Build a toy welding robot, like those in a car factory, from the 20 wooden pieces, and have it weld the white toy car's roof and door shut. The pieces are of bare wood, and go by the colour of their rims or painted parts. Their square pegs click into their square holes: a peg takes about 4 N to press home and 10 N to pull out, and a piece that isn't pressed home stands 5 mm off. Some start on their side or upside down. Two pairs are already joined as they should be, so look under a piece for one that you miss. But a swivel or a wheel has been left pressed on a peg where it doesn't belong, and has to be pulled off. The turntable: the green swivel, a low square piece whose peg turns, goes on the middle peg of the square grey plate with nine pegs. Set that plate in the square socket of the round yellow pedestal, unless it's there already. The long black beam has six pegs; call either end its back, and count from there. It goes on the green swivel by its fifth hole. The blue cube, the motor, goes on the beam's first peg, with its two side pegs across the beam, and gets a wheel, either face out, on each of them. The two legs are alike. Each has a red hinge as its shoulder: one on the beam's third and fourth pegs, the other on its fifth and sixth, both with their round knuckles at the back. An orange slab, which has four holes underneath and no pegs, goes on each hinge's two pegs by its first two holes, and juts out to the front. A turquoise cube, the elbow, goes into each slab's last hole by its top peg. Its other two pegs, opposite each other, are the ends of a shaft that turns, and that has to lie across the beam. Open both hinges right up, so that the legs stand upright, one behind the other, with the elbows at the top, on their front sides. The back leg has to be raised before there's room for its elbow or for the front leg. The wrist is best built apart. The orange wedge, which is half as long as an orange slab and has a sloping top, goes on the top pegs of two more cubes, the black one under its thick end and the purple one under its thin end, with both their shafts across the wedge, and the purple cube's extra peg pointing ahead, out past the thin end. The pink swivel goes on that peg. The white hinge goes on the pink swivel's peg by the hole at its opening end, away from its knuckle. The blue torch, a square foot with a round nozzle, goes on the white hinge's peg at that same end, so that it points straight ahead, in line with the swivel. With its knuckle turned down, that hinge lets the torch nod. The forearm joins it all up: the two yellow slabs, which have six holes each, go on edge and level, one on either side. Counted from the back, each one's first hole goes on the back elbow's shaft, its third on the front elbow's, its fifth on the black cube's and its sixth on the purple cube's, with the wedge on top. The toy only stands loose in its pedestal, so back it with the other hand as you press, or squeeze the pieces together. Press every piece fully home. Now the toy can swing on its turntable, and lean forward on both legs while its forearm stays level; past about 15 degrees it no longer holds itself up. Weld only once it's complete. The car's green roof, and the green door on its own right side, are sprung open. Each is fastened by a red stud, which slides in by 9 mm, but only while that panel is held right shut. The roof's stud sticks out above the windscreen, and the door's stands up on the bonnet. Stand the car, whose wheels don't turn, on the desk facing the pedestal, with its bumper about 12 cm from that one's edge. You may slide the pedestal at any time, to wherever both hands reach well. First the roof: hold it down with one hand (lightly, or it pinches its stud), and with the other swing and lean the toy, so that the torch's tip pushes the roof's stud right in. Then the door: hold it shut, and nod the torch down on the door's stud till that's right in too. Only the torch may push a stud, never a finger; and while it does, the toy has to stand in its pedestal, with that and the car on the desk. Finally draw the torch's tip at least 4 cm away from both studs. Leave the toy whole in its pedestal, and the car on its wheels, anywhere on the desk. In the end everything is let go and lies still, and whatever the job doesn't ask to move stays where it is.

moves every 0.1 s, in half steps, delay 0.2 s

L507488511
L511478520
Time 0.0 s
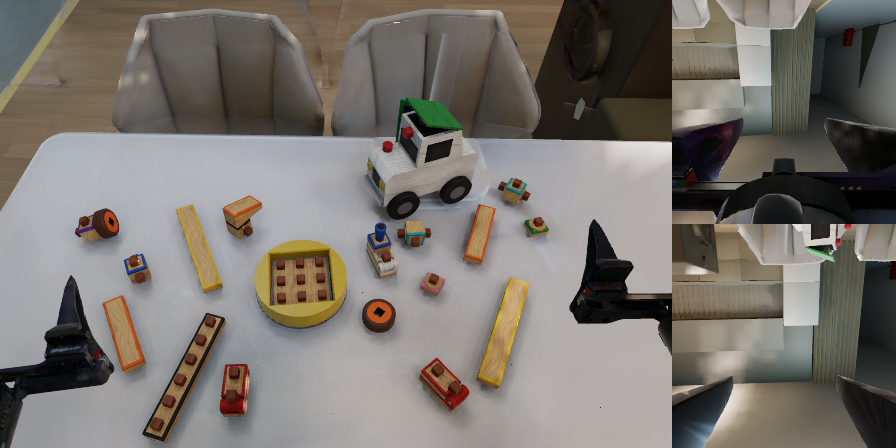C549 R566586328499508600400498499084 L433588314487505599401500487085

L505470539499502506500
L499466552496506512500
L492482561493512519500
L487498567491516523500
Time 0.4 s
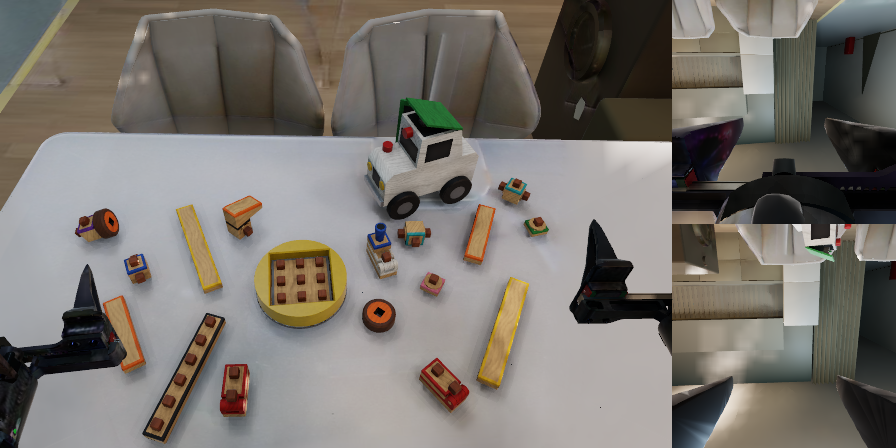C549 R566586328499508600400498499084 L435588319489512599401498489085

L489498549495514520500
L489500549495516522500
L482514556491516523500
L486510545493512519500
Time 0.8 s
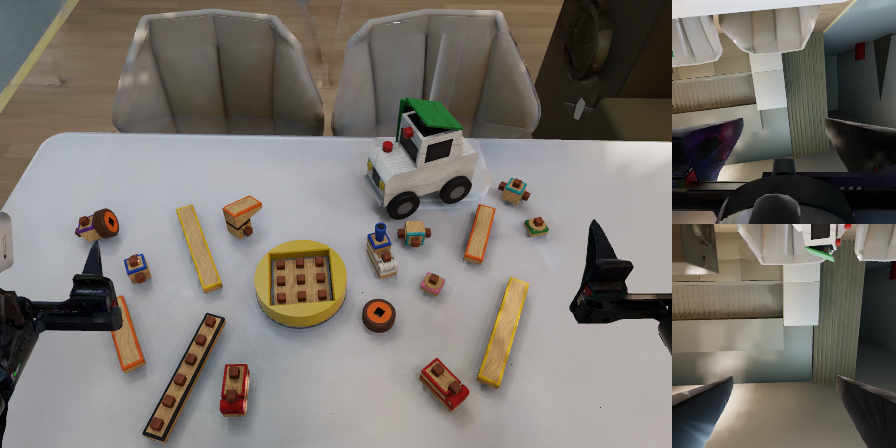C549 R566586328499508600400498499084 L432592328495520598401486497085

L486512545493512519500
L481522554491514521500
L479526552489514519500
L479526552489516523500
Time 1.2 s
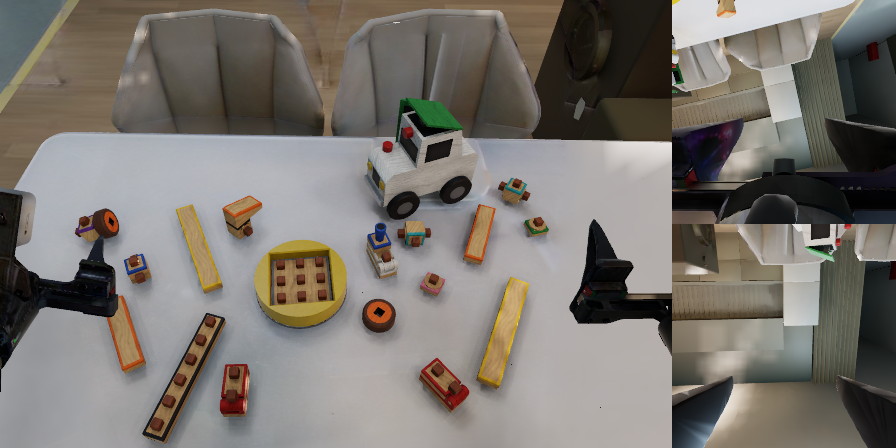C549 R566586328499508600400498499084 L429597336499529596403476507085

L476532555485518524500
L485522538490512517500
L485528536490512517500
L479538548485514518500
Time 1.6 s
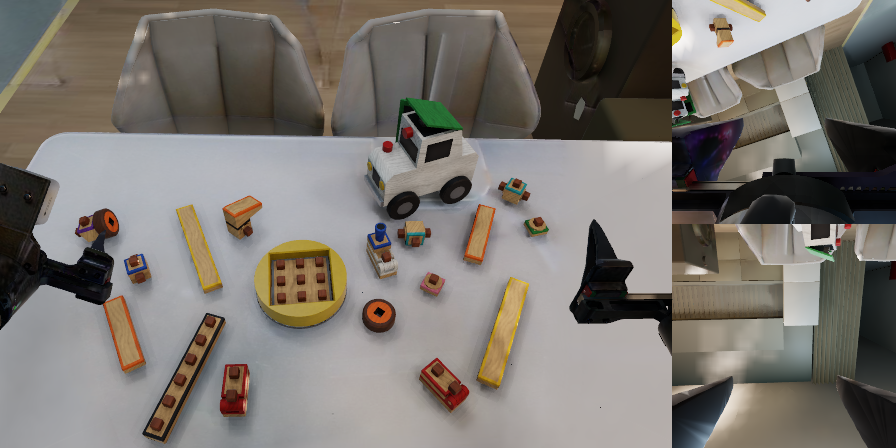C549 R566586328499508600400498499084 L425605345503538592408465518085

L478540547485514518500
L479542548483516520500
L477546551481518524500
L483534534486512516500
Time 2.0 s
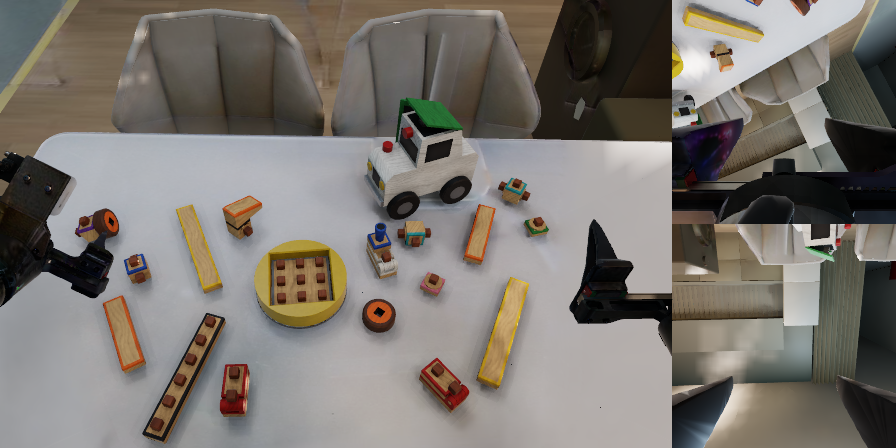C549 R566586328499508600400498499084 L421611352505546589413458527085

L484538532486512516495
L478544543483514520495
L481534534486510516500
L480538532484510516500
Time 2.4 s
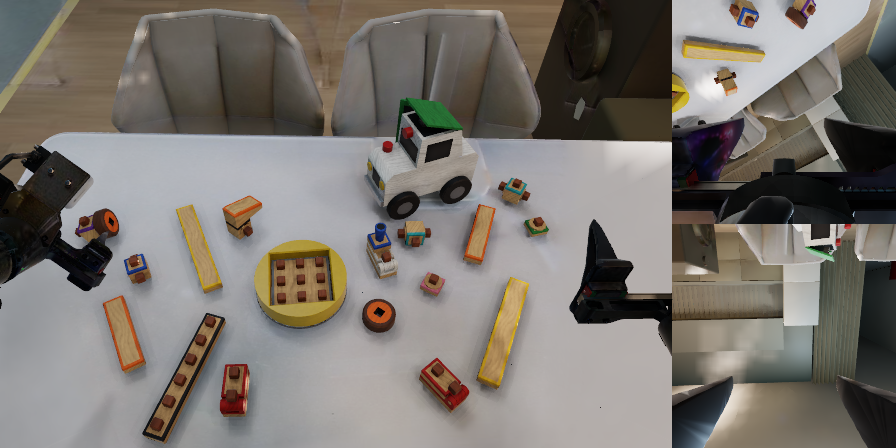C549 R566586328499508600400498499084 L417619360507556583423451540082

L476548543483512518500
L476550541483512518500
L477554539481514520500
L474554545479516523500
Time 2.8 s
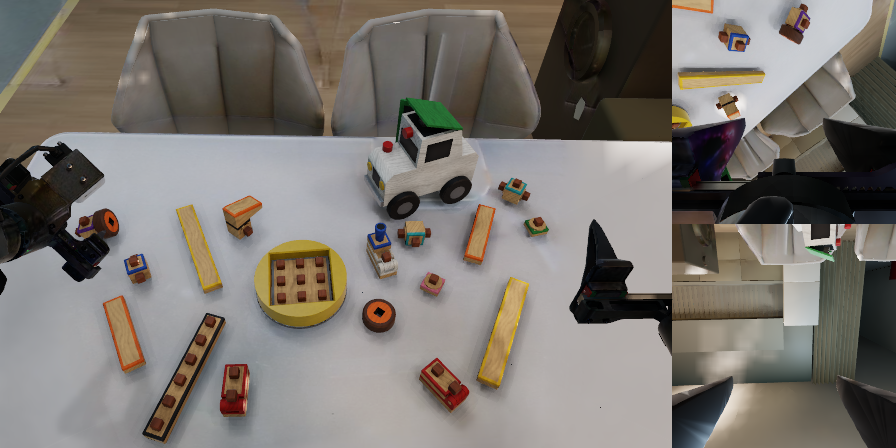C549 R566586328499508600400498499084 L413627367506564576431447550080

L484540528484512516500
L486544526484512516500
L481552540481514518500
L481552536482512516500
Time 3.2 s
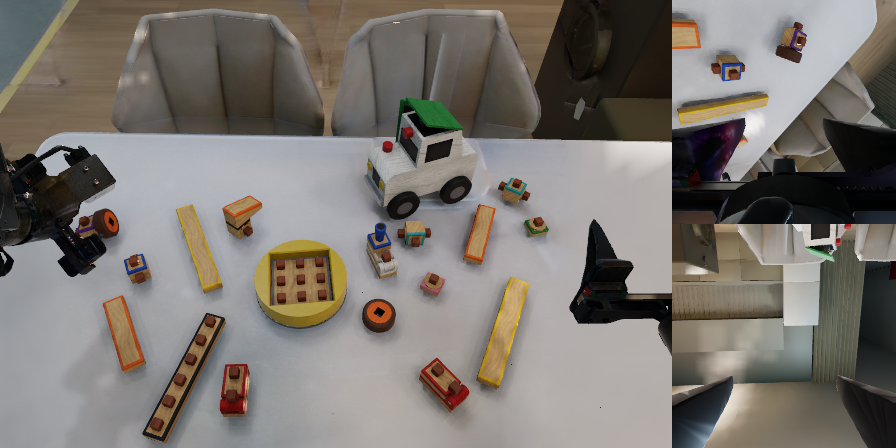C549 R566586328499508600400498499084 L408634373503572570441445559080

L484554532480512517500
L481558540479514519500
L486550528482512516500
L487554524480512515500
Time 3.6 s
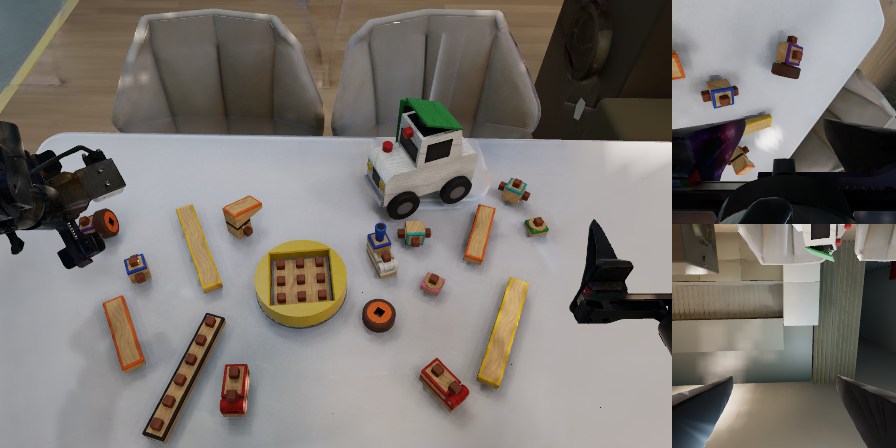C549 R566586328499508600400498499084 L404642381500578562452445569080

L483556534479514519500
L489548523484512516500
L494546515487510510500
L491542521489506507500
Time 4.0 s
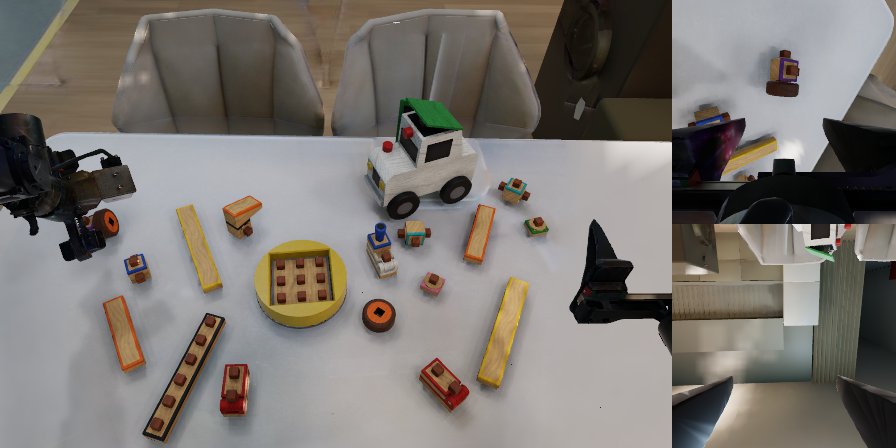C549 R566586328499508600400498499084 L400651388493585553466448578080

L493544519491504505500
L496540512492504503500
L498532512494504503500
L499522506494504501500
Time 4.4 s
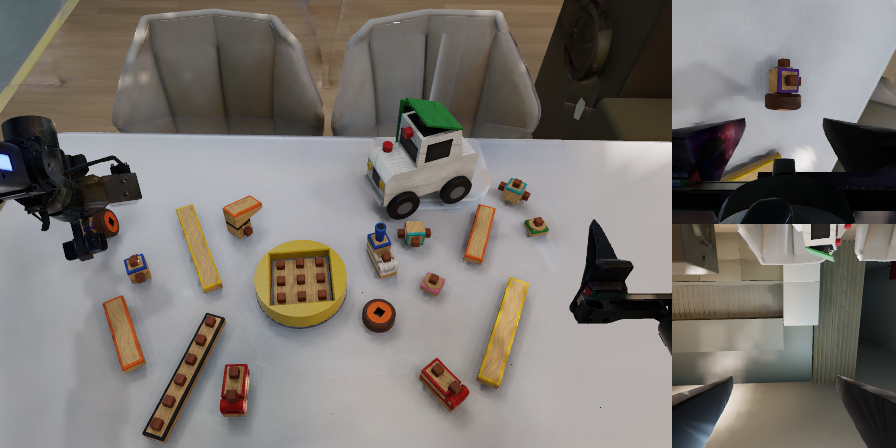C549 R566586328499508600400498499084 L398657392491587549471450582080

L503522504
L503524504
L503526504
L503526504
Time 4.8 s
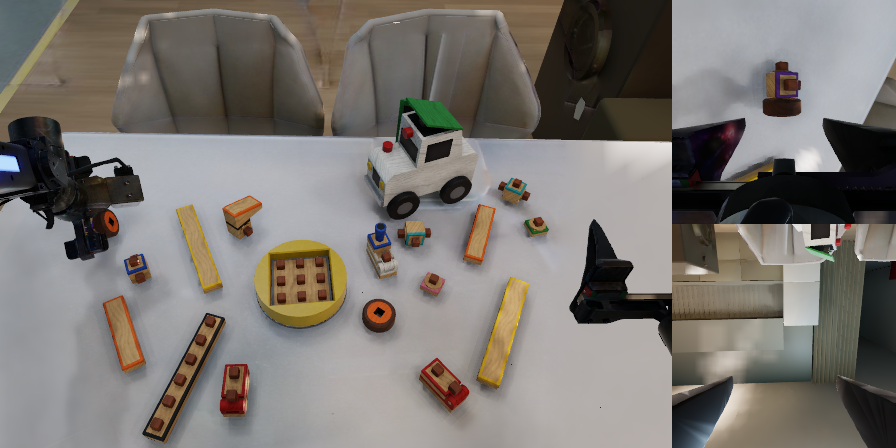C549 R566586328499508600400498499084 L397659394490587548473451583080

L503526506
L503522504
L504518501
L504512499
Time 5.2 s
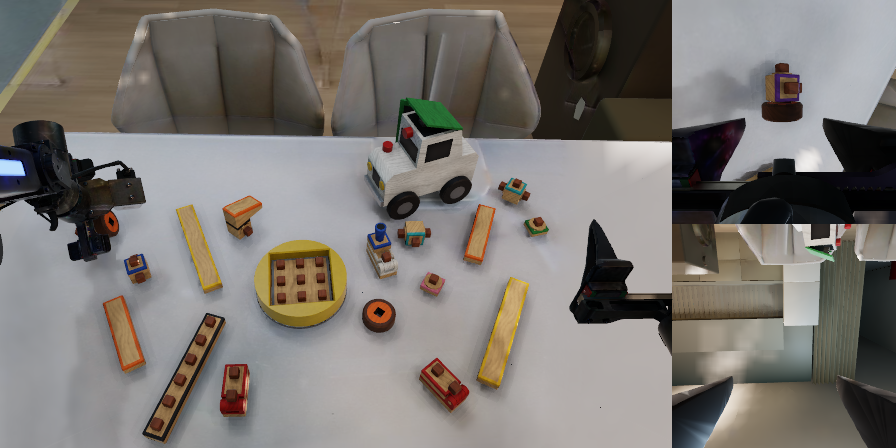C549 R566586328499508600400498499084 L396663395490587547473452583080

L504512499
L504512499
L506512499
L506508497
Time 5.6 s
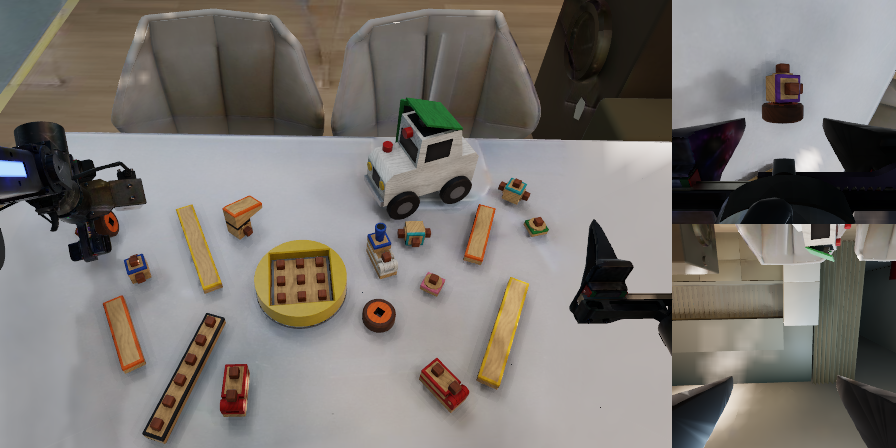C549 R566586328499508600400498499084 L396663396490588547473452584080

L504504499
hold
hold
hold
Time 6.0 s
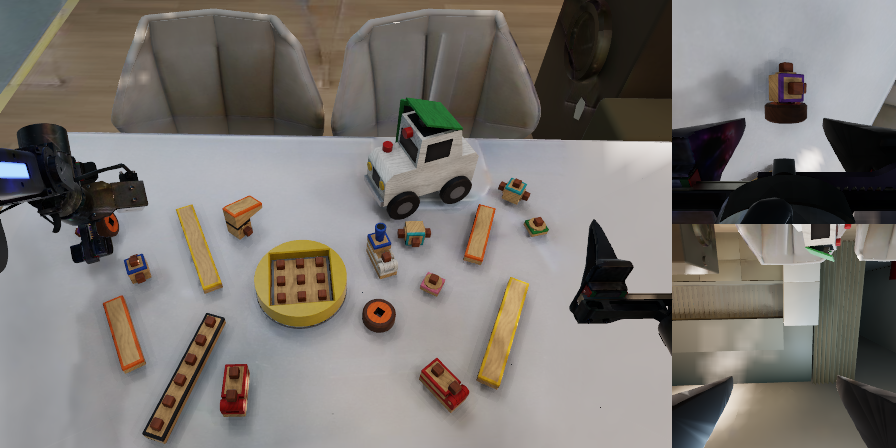C549 R566586328499508600400498499084 L397664395491588546473453584080

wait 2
L499510506
L499518510
L499518506
L501514506
L501512508
L501514508
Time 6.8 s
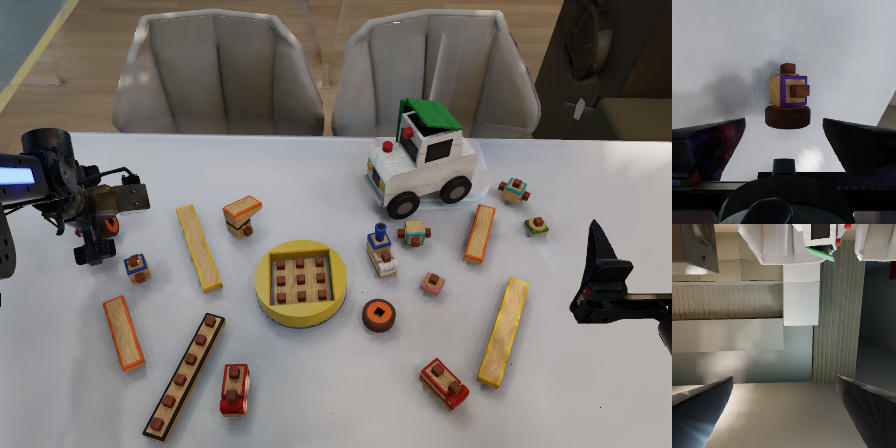C549 R566586328499508600400498499084 L397667397491588546473453584080

L499514506
L499510504
L499508504
L499510506
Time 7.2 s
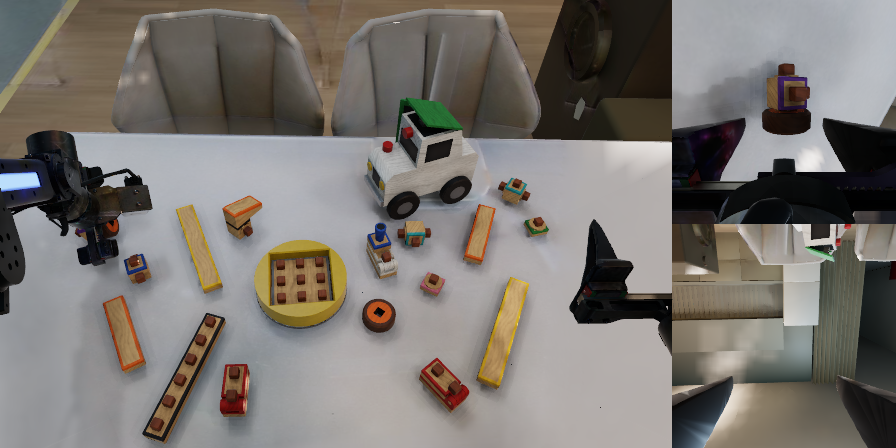C549 R566586328499508600400498499084 L397670398491588547474453584080

L499508504500498500460
L502504500500498500460
L502500500500498500460
L500502498500498500460
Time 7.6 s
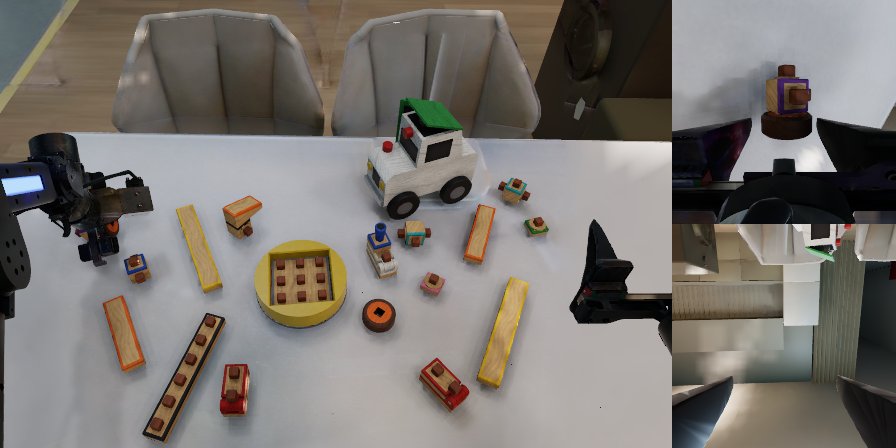C549 R566586328499508600400498499084 L396671399491588547473453584059

L500502498500500500460
L500502498500500500460
hold
hold
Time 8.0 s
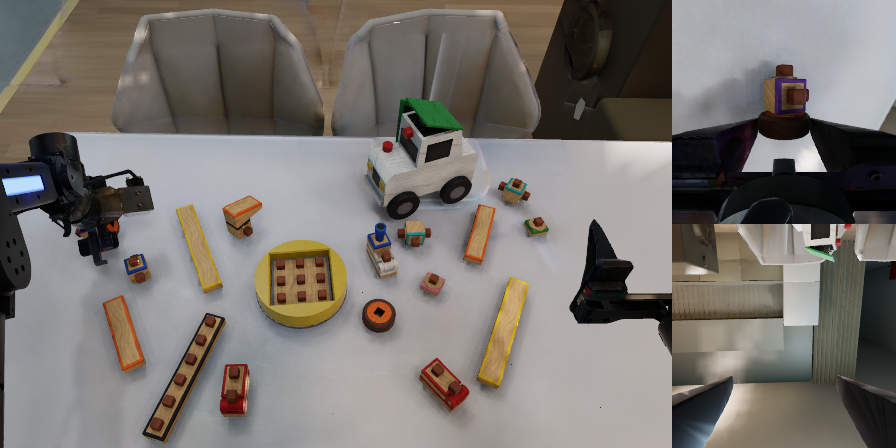C549 R566586328499508600400498499084 L396671399491588547473452584051

hold
hold
R488504513 L500484498
R476506525500498498500 L502468498
R465506532502492486500 L514454498501494496490
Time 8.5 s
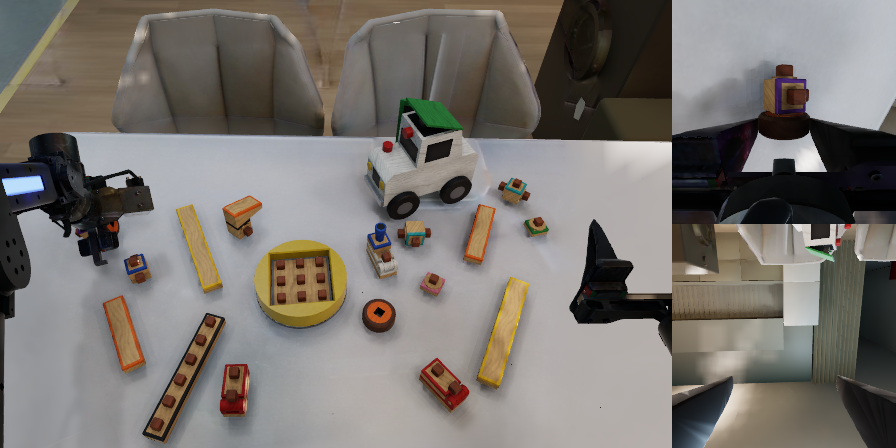C549 R566586329498508600400498498084 L396671399491588547473452584051

R459504533503486476500 L524446499501490494490
R447508535506482471500 L533454498498480488490
R441512536506480467500 L533464494492472481490
R463500521509488479500 L519480494494478487490
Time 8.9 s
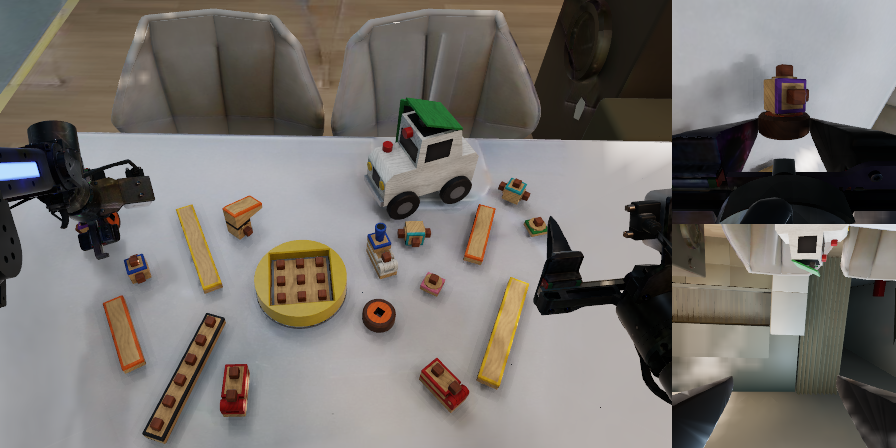C549 R558590335492513599401507491084 L400664398492589545468455583051

R463498519509486479500 L523476493496474485490
R452512526505482474500 L533466494496468483490
R442520529506478469494 L543462494493464479490
R440512528510476469494 L545468492491464477490
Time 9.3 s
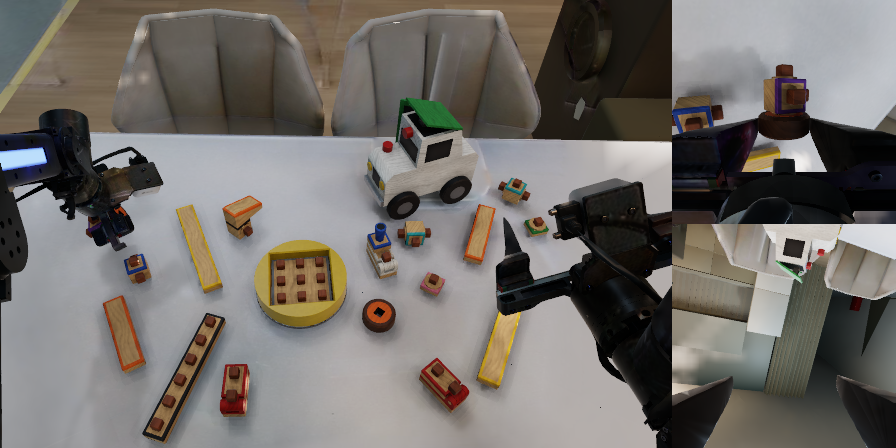C549 R549594340484515597405524480084 L406661395495592539451464579051

R438514528510476469492 L542470489491464477490
R436522528510474469495 L543468492493464477490
R457514516507482481500 L528472500498476484490
R460514515507482481495 L532474500498476484490
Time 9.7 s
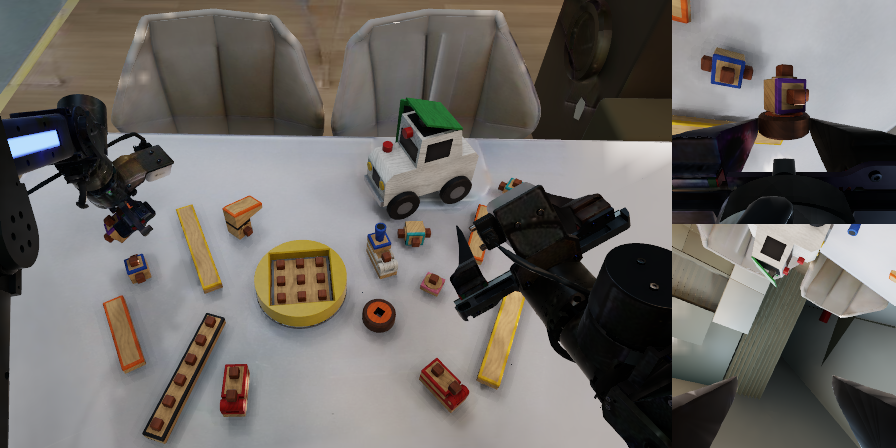C549 R540599345474517595414541469077 L414658392499595532433476570051

R451524520507480475495 L539470495494470481490
R441534522508474469493 L543466494493464477490
R443532521510474469495 L549466496495464475490
R443536521510472469493 L547470494493464475490
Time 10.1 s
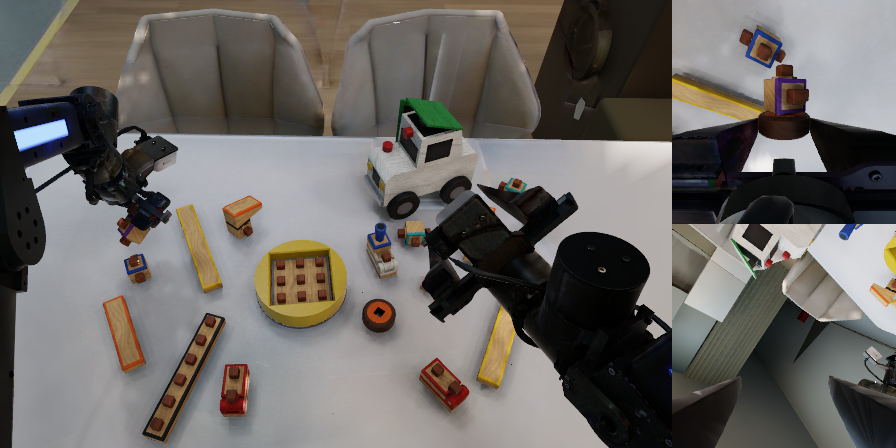C549 R529604349464519591428557460070 L422654390505596527417489555051

R443540519510472469495 L549470492493464475490
R441544520512472469500 L550472491491464475490
R439546520512470469500 L547472494493464475490
R460530509509480481500 L527480498496476485490
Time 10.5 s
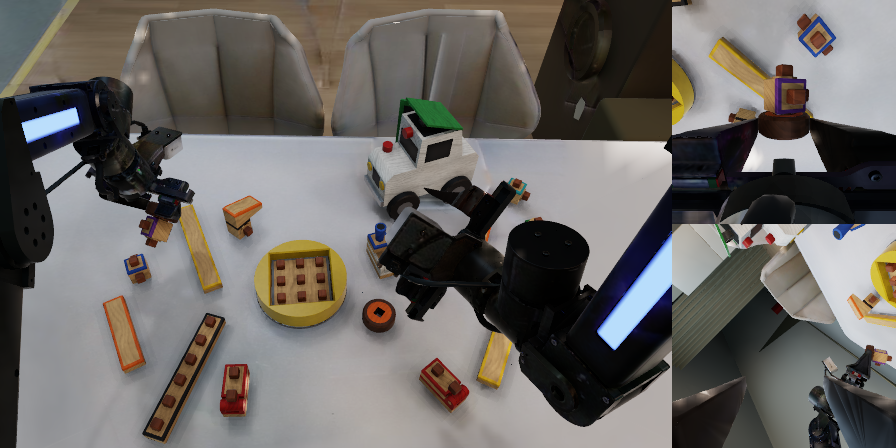C549 R520610354455522586446570454062 L430651388512596523407503537051

R463530507509480481500 L529480496496476485490
R456536514509478477500 L539476493494472481490
R447546517512472473500 L549472494493466477490
R447554517512470471500 L549472494493466477490
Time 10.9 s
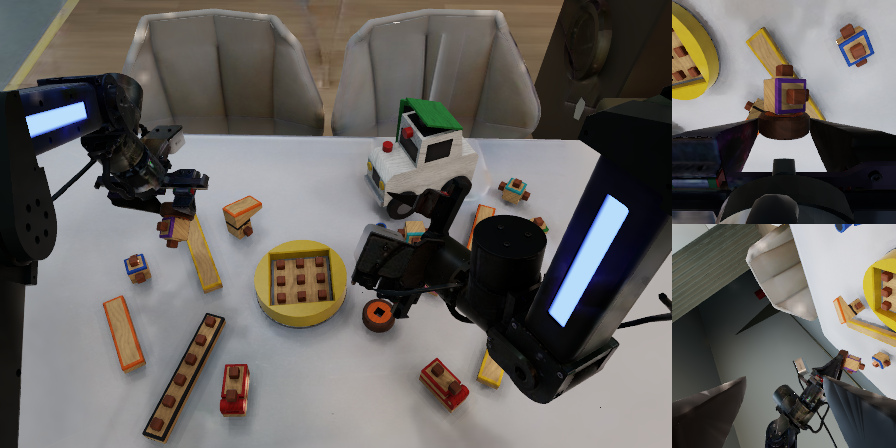C549 R511617358445523581466582454062 L438648386520596521403517517051

R449554517509474475500 L547474492493464477490
R451550520509480481500 L549474494493464475490
R459540519504488488500 L553472499495464475490
R467532518499494494500 L551472499495464477490
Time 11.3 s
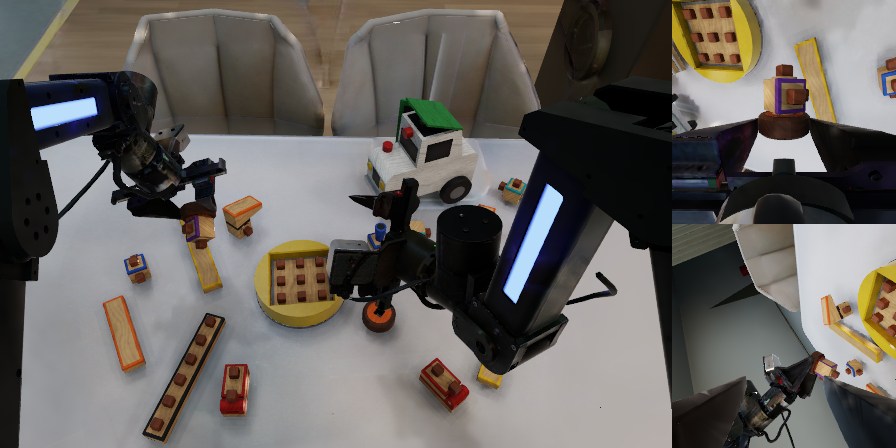C549 R502623363437525574484589457062 L447645383528594520405529496051

R481522510 L549472498495464477490
R492518497494498499500 L547472498495464477490
R499516494494498499500 L547472498495464477490
R499514494 L551472499495464477490
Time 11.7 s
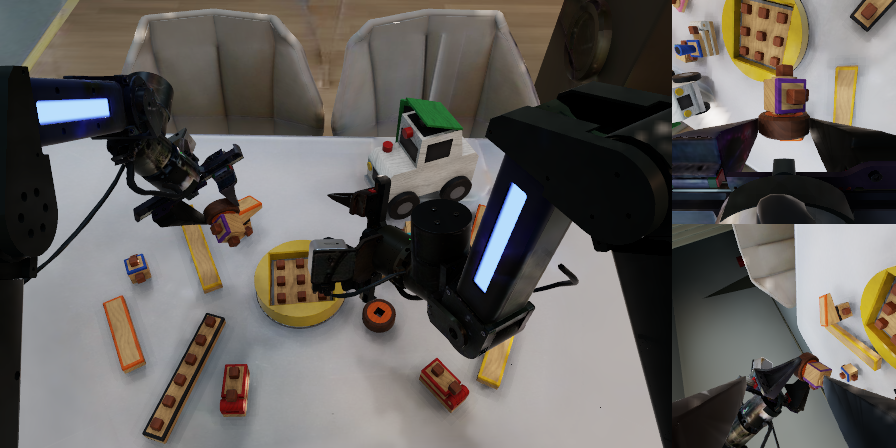C549 R496627368435525572490591460062 L457642381537590521413542473051

R501514494 L548472500495464475490
R501514494 L546474502495462475490
R501512494 L544472502495462477490
R501506496 L550470501495464477490
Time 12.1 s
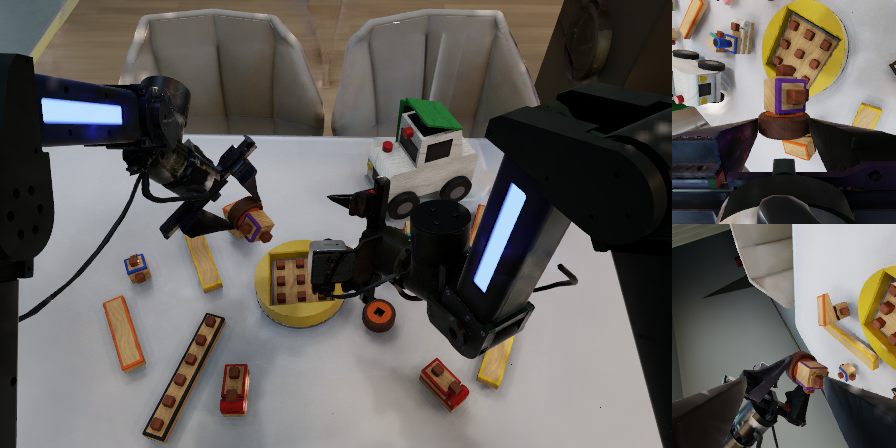C549 R496628367435526571491591459062 L467638378546585525432552449051

R500504498 L550470501495464475490
L546474502495464477490
L525478507498476486490
L521478509500480488490
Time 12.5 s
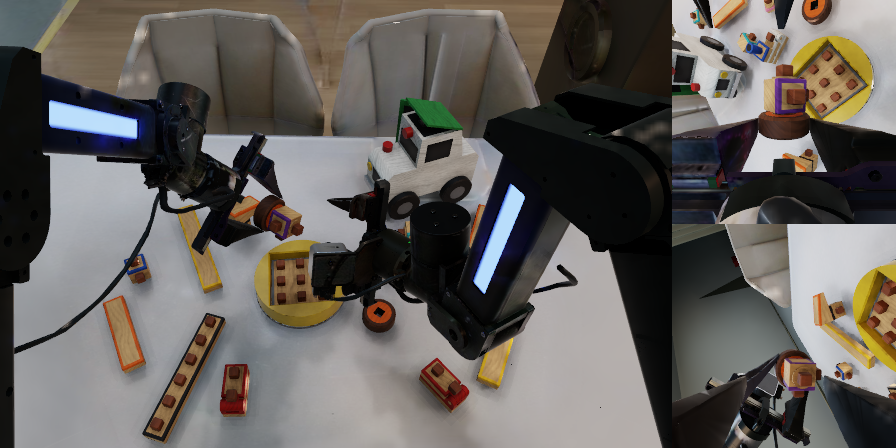C549 R496629367434527571491590457062 L477635375551580530453556431051

L521480507500480488490
L524480505502480488490
L517482508503488492490
L513482510504494499490
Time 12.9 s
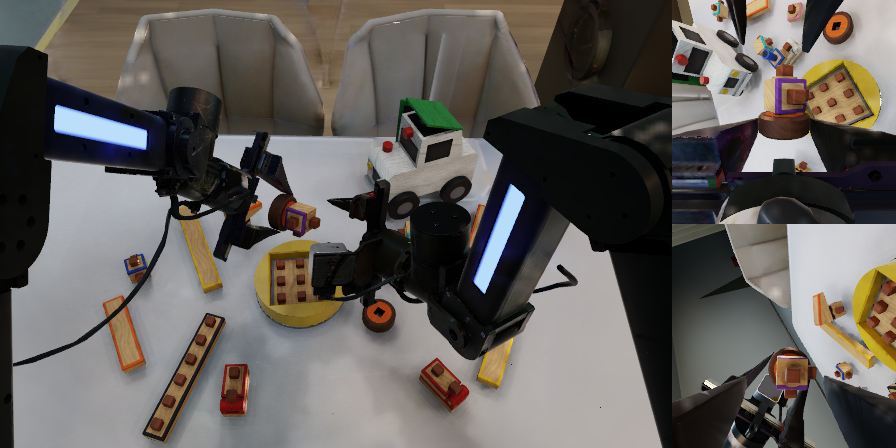C549 R496629367434527571491590457062 L482634374554577534468556423051

L511484510506496501490
L513484508506498501490
L511486508506498503490
L509486507506498503490
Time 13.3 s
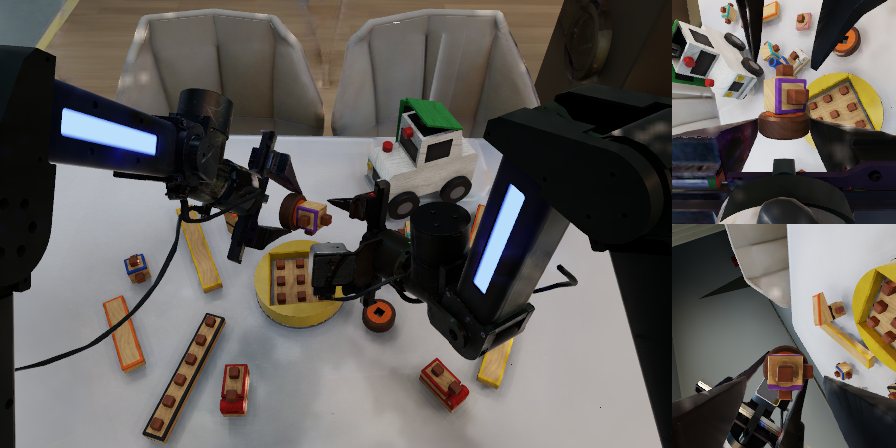C549 R496629367434527571491590457062 L485633374554576536473556422051

L507486507506500503490
L503488508506500503490
L499488510506498503490
L497488510506498503490
